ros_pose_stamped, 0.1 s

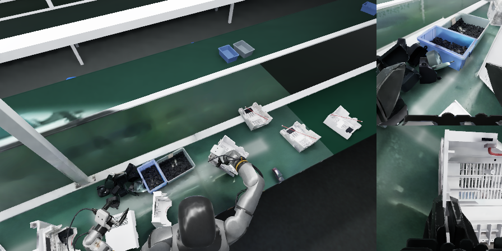R 375 -162 97, 31 22 -92, 76 -64 11, 3. L 163 342 167, 84 -48 -25, -49 -87 2, 82. Camera -104 32 1154, 57 -3 -82, -8 -100 -2
right_pose: {position: {x: 0.3751, y: -0.1623, z: 0.0972}, orientation: {x: -0.885, y: -0.424, z: -0.192, w: 0.032}}
right_gripper: {position: 0.0029}
left_pose: {position: {x: 0.1629, y: 0.3417, z: 0.1667}, orientation: {x: 0.767, y: -0.195, z: 0.588, w: 0.166}}
left_gripper: {position: 0.0818}

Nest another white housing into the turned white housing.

right_pose: {position: {x: 0.3766, y: -0.1637, z: 0.0912}, orientation: {x: -0.894, y: -0.423, z: -0.144, w: 0.036}}
right_gripper: {position: 0.0000}
left_pose: {position: {x: 0.1629, y: 0.3417, z: 0.1668}, orientation: {x: 0.767, y: -0.195, z: 0.588, w: 0.166}}
